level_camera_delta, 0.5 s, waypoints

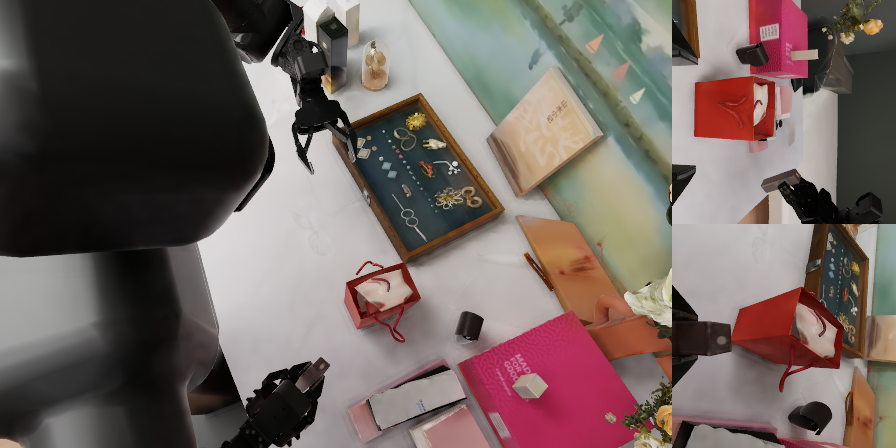R -43 780 45, 48 65 59, 71 11 -70, 23. L -6 718 411, 31 34 -89, -94 -1 -33, 74. Camera 936, 0 93 38, 100 0 0

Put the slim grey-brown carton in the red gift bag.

R557456552467526542488 L500500500500500500502
